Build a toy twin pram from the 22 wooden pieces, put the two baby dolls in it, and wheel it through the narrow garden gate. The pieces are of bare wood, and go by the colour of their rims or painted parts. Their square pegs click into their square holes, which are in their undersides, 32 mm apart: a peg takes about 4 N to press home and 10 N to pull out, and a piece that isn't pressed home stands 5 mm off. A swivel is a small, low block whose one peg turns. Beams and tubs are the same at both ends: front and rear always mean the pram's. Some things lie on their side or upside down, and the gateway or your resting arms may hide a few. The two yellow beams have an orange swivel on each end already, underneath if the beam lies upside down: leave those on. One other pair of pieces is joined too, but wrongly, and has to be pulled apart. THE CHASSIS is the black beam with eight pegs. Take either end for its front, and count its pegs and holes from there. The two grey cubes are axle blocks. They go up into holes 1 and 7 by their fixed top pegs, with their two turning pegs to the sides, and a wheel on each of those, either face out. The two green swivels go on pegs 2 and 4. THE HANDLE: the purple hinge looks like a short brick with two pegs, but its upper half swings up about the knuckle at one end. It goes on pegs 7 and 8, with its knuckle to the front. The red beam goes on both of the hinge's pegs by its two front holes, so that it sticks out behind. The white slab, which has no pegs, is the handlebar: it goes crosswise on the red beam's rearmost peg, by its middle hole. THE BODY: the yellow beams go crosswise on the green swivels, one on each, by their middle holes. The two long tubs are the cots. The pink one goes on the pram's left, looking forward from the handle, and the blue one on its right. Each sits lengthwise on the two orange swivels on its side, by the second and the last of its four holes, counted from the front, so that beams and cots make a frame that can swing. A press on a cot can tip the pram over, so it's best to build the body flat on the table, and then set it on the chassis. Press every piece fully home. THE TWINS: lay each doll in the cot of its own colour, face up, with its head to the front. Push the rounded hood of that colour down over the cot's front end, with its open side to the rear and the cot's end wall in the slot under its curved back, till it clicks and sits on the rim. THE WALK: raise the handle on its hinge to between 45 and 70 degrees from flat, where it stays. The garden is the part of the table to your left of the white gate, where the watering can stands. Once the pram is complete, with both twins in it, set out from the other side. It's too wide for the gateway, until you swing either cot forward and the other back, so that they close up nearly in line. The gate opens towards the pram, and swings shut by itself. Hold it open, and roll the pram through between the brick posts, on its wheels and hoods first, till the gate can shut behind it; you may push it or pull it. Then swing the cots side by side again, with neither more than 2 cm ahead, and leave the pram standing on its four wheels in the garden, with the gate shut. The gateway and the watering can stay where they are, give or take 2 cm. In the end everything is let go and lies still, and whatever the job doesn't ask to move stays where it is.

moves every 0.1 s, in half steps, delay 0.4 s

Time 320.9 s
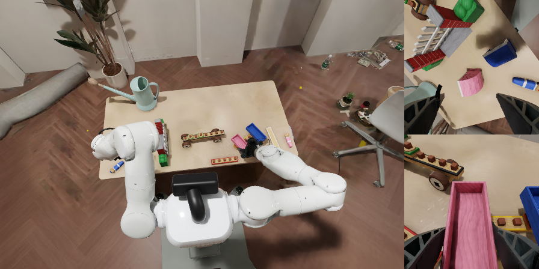C562 R552806394458571556580499560052e611712304 L400769378502591542447537424069e448653329

R498504500
R498504500
R500504500
R500504500
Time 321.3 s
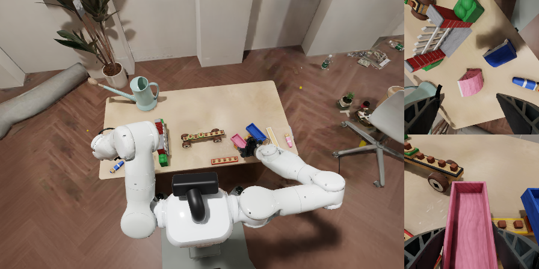C562 R552806395457571556579500561052e611712306 L400769378502591542447537424069e448653329

R500504500
R500504500
R500504500
R500504500
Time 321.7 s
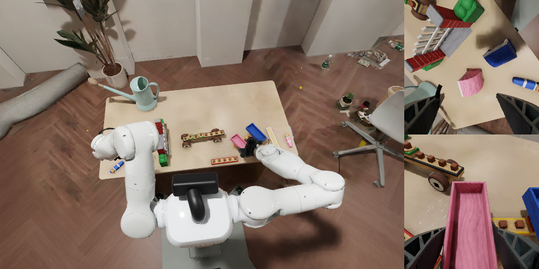C562 R551807395457571556579500561052e611712306 L400769378502591542447537424069e448653329

R500504502
R500504502
R500506500
R502508498
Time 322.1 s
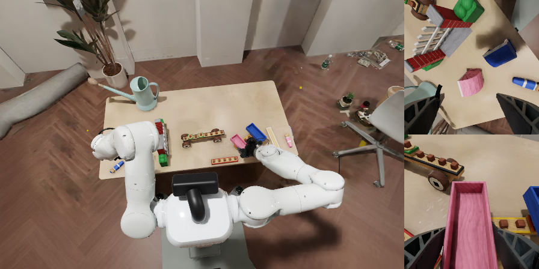C562 R551807395457571556579500561052e611712306 L400769378502591542447537424069e448653329

R502510498
R502508498
hold
hold
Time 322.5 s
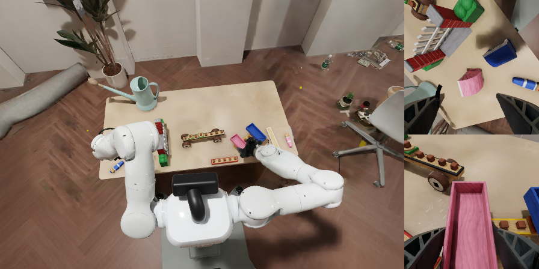C562 R551808395456570556579500561052e611713307 L400769378502591542447537424069e448653329

hold
R502504498
R502506496
R502508496
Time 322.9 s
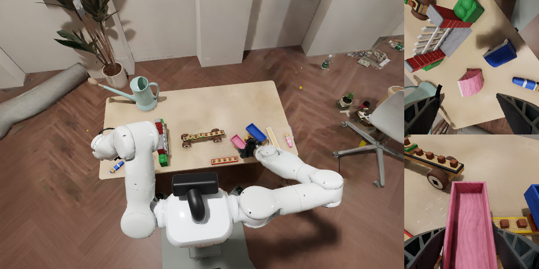C562 R551809395457571556579500561052e611713307 L400769378502591542447537424069e448653329

R502508494
R502510494
R502512494
R502514494
R502514494
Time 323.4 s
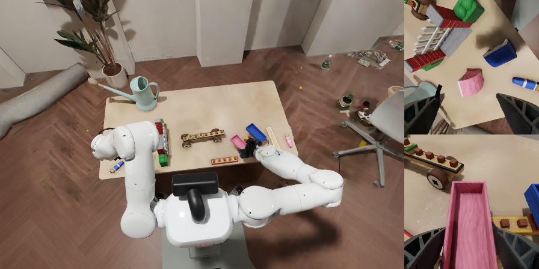C562 R551809395457570556579500561052e610713307 L400769378502591542447537424069e448653329

R503514492
R503514490
R505514488
R500500500500500500490
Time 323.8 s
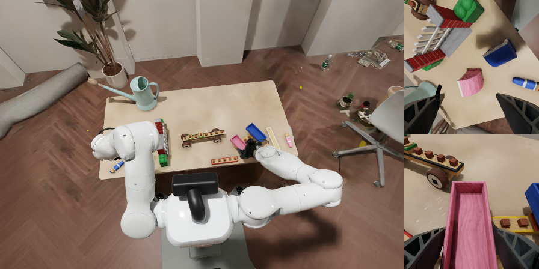C562 R551810395456570557579500561052e610713308 L400769378502591542447537424069e448653329

hold
hold
hold
R500502498500500500516
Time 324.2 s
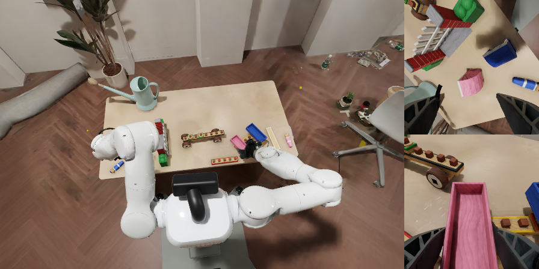C562 R551810395456569557579500561052e610713308 L400769378502591542447537424069e448653329

R500502498500500500516
R500502498500500500514
hold
hold
hold
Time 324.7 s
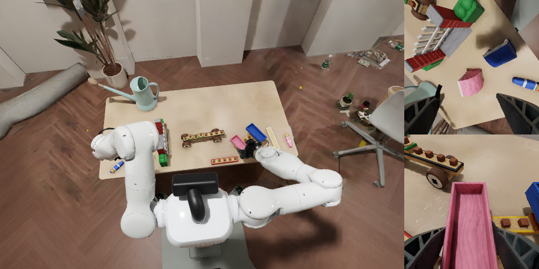C562 R551810395456570557579500561059e610713308 L400769378502591542447537424069e448653329

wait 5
R500470500500498498500 L486514495497488492477
R500442500500496496500 L473530490493474485477
R500444506503488486500 L463540487491468483486
R502464506502480476500 L463540487491468481500
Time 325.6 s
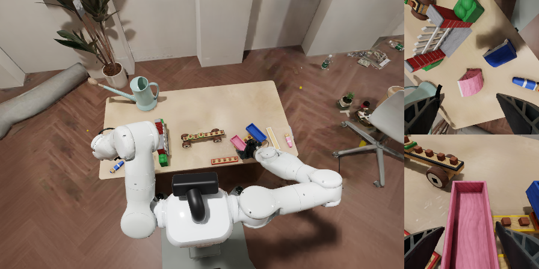C562 R551811395456570557579500561067e611713307 L400769378502591542447537424069e446653330

R500476504502476474500 L463538487491468483500
R500476506502476474500 L463538487491468483500
R503484508500474474500 L463538487491468483500
R505486512500472476500 L461540487491468485500
